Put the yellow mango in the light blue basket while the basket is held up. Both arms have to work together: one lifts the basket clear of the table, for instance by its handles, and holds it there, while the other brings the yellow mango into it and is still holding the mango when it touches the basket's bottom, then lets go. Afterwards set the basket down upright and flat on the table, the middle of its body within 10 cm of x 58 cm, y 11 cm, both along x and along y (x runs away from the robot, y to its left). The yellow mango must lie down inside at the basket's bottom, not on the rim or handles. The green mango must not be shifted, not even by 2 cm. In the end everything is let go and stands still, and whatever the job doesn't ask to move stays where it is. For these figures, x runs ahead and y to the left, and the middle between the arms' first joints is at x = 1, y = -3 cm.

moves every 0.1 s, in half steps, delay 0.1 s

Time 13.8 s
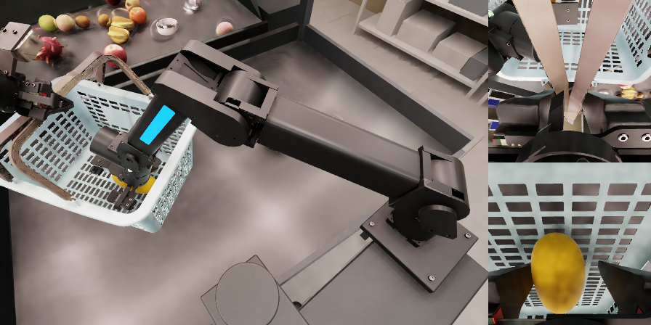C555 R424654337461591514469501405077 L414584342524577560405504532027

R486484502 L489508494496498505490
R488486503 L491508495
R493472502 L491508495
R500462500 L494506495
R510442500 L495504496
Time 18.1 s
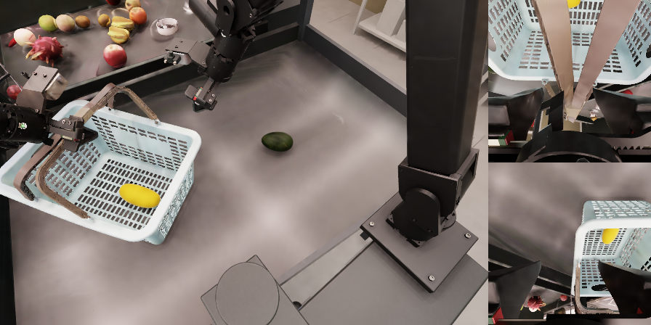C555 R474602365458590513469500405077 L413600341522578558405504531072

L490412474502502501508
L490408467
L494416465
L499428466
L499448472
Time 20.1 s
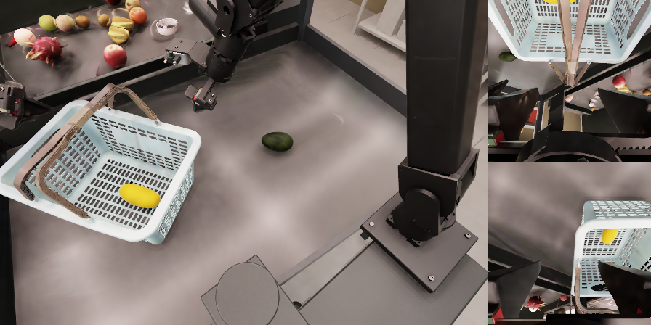C555 R474602365458590513469500405077 L409575331522578559405503532083

hold
hold
hold
hold
hold
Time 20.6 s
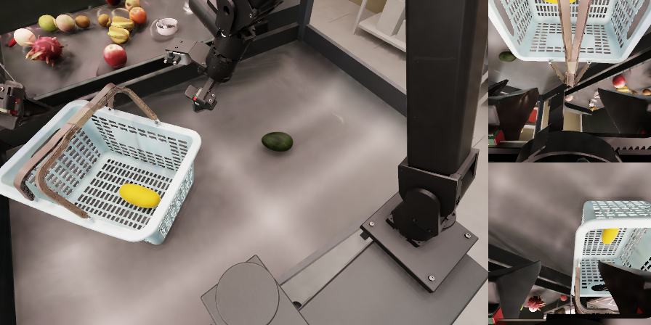C555 R474602365458590513469500405077 L409575331522578559405503532083

hold
hold
hold
hold
hold
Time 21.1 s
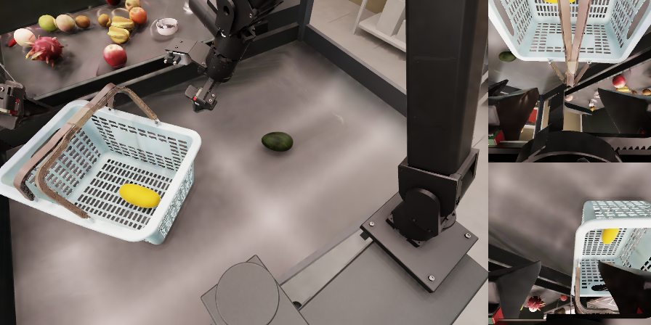C555 R474602365458590513469500405077 L409575331522578559405503532083

done
